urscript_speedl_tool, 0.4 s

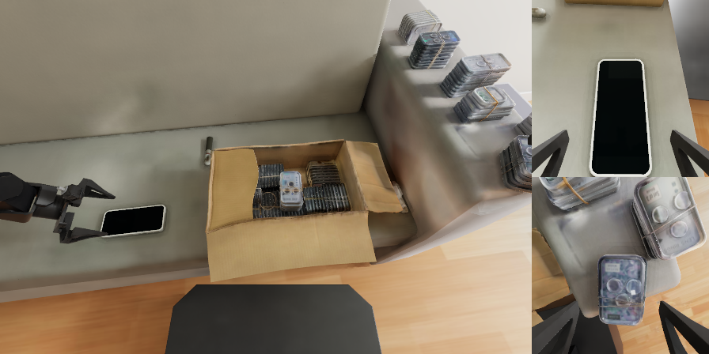R 501 314 250, 8 96 27, 96 0 -27, 79. L -412 578 226, 69 71 9, 13 0 -99, 99. Base. Camera 644, 0 86 51, 100 0 0

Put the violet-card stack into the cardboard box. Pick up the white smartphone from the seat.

speedl(in_tool([-0.022, 0.020, 0.066, -0.03, 0.00, 0.02]), a=5) # right
rq_move(50) # right
speedl(in_tool([-0.041, 0.002, 0.045, -0.01, 0.01, 0.02]), a=5) # left
rq_move(0) # left
set_base([0.000, 0.000, 0.000])
